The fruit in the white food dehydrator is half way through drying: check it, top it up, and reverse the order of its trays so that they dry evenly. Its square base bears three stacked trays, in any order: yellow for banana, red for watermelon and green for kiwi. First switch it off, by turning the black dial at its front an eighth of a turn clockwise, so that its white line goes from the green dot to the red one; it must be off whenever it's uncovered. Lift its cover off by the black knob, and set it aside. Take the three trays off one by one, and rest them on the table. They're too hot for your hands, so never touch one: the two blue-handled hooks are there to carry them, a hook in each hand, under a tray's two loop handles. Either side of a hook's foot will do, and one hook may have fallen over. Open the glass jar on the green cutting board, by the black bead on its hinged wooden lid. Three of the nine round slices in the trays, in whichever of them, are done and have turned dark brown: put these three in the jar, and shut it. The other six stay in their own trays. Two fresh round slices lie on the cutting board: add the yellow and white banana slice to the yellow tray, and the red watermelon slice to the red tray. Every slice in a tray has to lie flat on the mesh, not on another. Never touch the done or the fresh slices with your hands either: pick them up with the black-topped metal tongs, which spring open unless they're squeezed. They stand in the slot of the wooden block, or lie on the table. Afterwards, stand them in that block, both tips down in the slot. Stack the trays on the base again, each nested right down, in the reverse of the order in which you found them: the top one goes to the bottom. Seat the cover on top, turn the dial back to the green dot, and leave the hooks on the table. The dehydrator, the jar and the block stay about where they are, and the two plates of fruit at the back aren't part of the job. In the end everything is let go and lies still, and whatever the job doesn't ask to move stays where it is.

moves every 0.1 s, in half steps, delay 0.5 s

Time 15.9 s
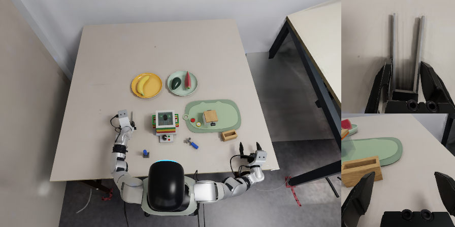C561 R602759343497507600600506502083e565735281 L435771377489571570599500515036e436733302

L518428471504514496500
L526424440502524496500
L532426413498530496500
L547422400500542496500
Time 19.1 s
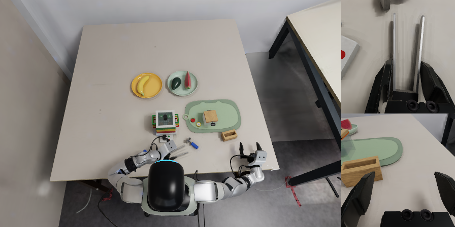C561 R602759343497507600600506502083e565735281 L502771329565570529539501408036e435737296

hold
L500500500500500500520
L500500500500500500520
L500500500500500500511
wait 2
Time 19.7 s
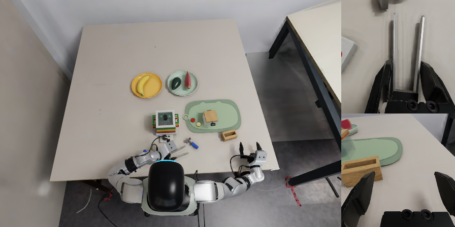C561 R602759343497507600600506502083e565735281 L503771329565570528539500408036e436738296

hold
hold
hold
hold
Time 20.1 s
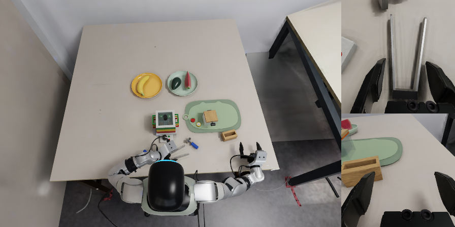C561 R602759343497507600600506502083e565735281 L503771329565570528539500408055e436738296

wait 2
L498476500
L498454500
L492440507500498498486
L485438517504496496486
L470430532506490494492
L459418547508484493500
L452408560509480489500
L451406566509478487500
L452416582511474485500
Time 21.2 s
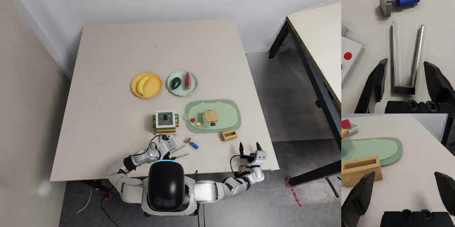C561 R602759343497507600600506502083e565735281 L502764329566570529541499409046e435736297

L459424593511472485500
L468444609513470483500
L474456618515466483500
L480474610513470485500
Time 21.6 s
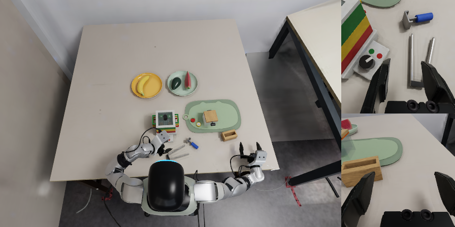C561 R602759343497507600600506502083e565735281 L495752338565565539550501413042e432732299

L487484593511476489500
L490490559508484495500
L496490528506492498500
L497488510
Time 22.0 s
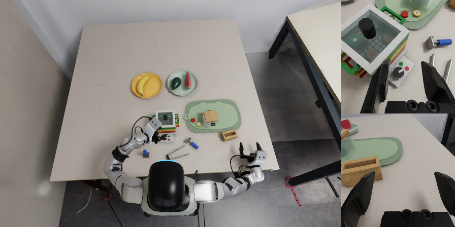C561 R602759343497507600600506502083e565735281 L488741353563557553564500423042e432728302

L499488508
L498490506
L498490506
L500490504
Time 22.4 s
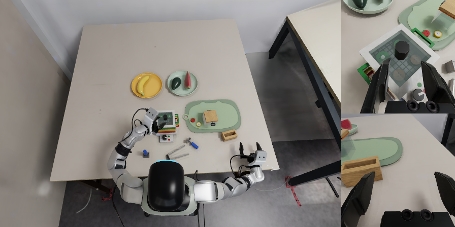C561 R602759343497507600600506502083e565735281 L486740366559551563573498432042e435728305

L500492504
L500496502
hold
hold
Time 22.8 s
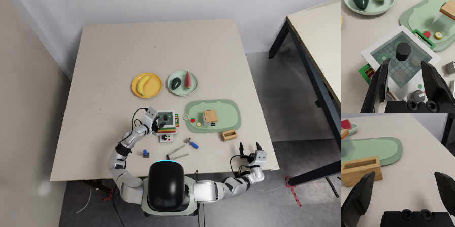C561 R602759343497507600600506502083e565735281 L486740367559550563574498432042e435728305

L509514513
L520530527
L529534534
L528530532
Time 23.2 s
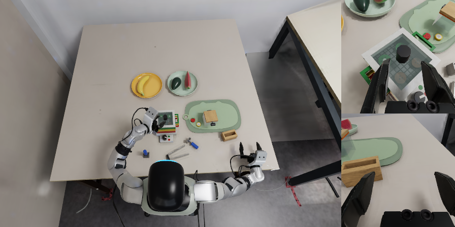C561 R602759343497507600600506502083e565735281 L486739367559549564574499432042e436728306

L516518521
L509508507
L504502500502500502460
L506498500502502500460
L508498497502502500472
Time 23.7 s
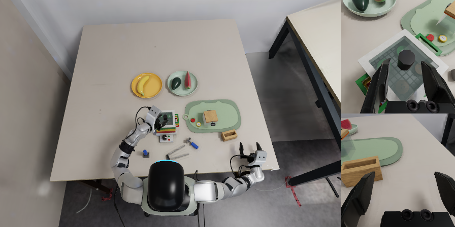C561 R602759343497507600600506502083e565735281 L490743371559550564574499433042e438729308

L506498498500502500478
L504498500500500500478
L504498498500502500478
L504498500
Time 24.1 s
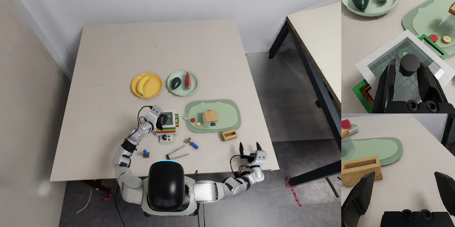C561 R602759343497507600600506502083e565735281 L490745373558550564574500433025e440729309

hold
hold
hold
L498478498
L496458496
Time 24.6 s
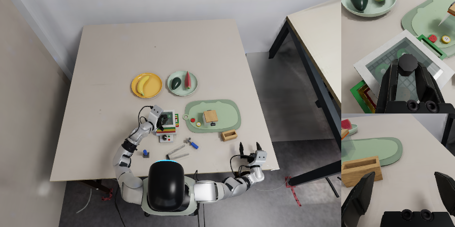C561 R602759343497507600600506502083e565735281 L491745373558550564574500433022e441729309

L481448481500496498490
L466450470500492496490
L447456460500488496490
L433468455498486496490
L415478464498484498490
